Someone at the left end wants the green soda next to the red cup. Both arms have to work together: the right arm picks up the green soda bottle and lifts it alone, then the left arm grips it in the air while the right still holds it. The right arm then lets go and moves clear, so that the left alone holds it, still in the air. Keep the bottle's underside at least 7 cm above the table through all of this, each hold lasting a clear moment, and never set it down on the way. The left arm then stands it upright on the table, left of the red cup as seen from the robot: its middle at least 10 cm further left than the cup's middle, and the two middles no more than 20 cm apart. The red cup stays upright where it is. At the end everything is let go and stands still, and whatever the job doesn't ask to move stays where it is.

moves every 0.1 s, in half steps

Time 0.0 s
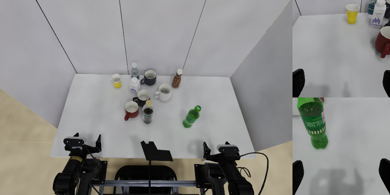C560 R588682297499550586600502500100 L441682300507552585600501491100

R490500515500490500500
R481500533502480501500
R465504565504470502500
R453510588505462503500
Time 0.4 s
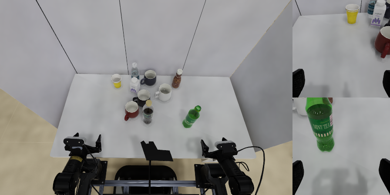C560 R585683303489550586599502512100 L441682300507552585600501491100

R450526594510468503500
R450540589513474505500
R465540574514486503500
R472534560513490502500
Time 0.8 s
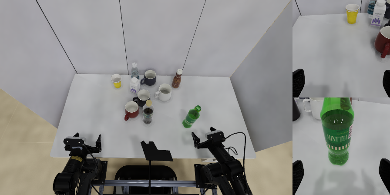C560 R577690315475546585596504526100 L441682300507552585600501491100

R480520544511494501500
R486514531508496502500
R493506519506498501500
R497502510
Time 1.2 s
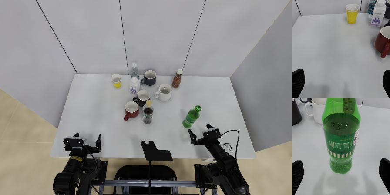C560 R575692320473542587596504528100 L441682300507552585600501491100

R500500504
hold
hold
hold
R495508515
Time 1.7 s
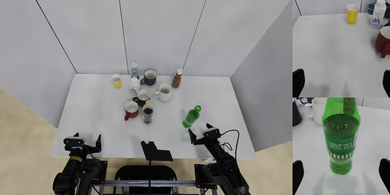C560 R575692320473542587596504528100 L441682300507552585600501491100

R493514528
R488520541
R486522549
R485522555
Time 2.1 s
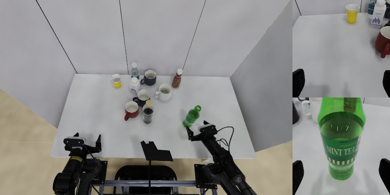C560 R573696327473543586596504528100 L441682300507552585600501491100

R485522557
R485520555
R487518552
R489514544
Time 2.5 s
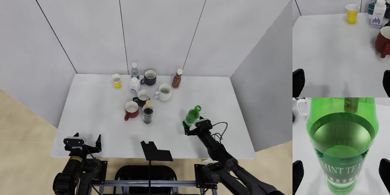C560 R571701335473544586596504528100 L441682300507552585600501491100

R489510539
R492500529504500500493
R495494524504500500493
R496490516504500500481
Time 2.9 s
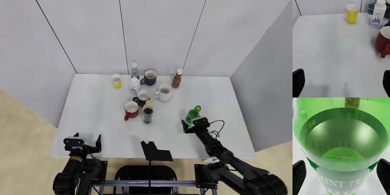C560 R570704338473545585596503529090 L441682300507552585600501491100

R498488513504500502484
R499488511504500502492
R497488510
R500488509
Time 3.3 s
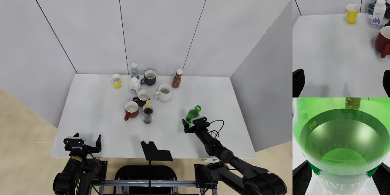C560 R570704338472544585596504529078 L441682300507552585600501491100

R500488509
R501490507504502500460
R500494504503500499460
R499496502501500498460
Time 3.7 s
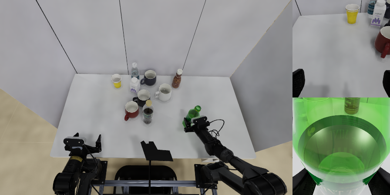C560 R570703339473543586596504528060 L441682300507552585600501491100

R499498502500500500460
R499498502500500500460
R499498502500500500460
hold
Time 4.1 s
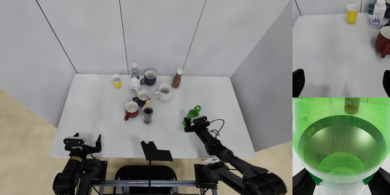C560 R570703339473544586596504528060 L441682300507552585600501491100

hold
hold
hold
R500486500 L506494505500506500500
R500472500 L513488513500512500500
